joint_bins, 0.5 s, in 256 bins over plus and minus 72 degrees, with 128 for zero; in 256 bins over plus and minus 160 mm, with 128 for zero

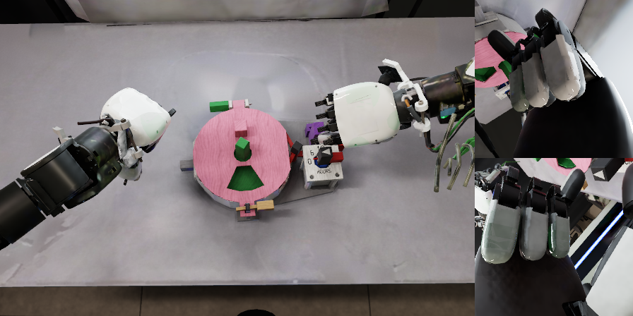R joints -17 -63 96 -97 82 -13, 437 -160 153, -18 16 -97, 5 -98 -17, 37, tips 32 101 74, 36 42 79, 25 72 2, 41 69 -11, 56 66 -23. L joints 10 -43 42 34 31 34, 395 188 158, -26 -25 -93, 91 -39 -15, 27, tips 29 -100 74, 32 -51 80, 11 -76 7, 25 -76 -5, 41 -76 -18. Camera 149 -4 856, 33 4 -94, 1 -100 -3

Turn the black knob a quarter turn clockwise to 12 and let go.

128 128 128 128 128 128 117 128 128 128 128 128 128 128 128 128 128 128 128 128 128 128 137 140 130 110 113 147 91 128 128 128 128 128 128 128 128 128 128 128 128 128 128 128
